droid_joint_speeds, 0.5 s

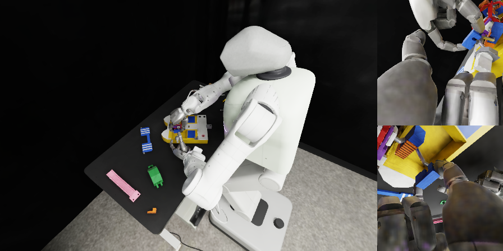R joints 70 -18 0 79 -124 20 -14, 432 81 88, 5 4 -100, -84 -54 -6, 36, tips -48 -74 198, -47 -122 200, -24 -79 96, -4 -83 91, 16 -88 80. L joints 34 -52 9 93 9 -11 36, 385 141 108, 61 -76 23, 46 10 -88, 92, tips -58 44 199, -59 153 198, -25 76 100, -5 79 94, 14 83 85. Camera -22 656 935, 36 -57 -74, -84 -54 0

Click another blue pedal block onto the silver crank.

[-0.03, 0.00, -0.01, 0.00, -0.02, -0.02, -0.06, 0.77, 0.000, 0.000, 0.000, 0.000, 0.000, 0.000, 0.000, 0.000, 0.000, 0.000, 0.000, 0.000, 0.000, 0.000, 0.000, 0.00, 0.00, 0.00, 0.00, 0.00, 0.00, 0.00, 0.00, 0.000, 0.000, 0.000, 0.000, 0.000, 0.000, 0.000, 0.000, 0.000, 0.000, 0.000, 0.000, 0.000, 0.000, 0.000]
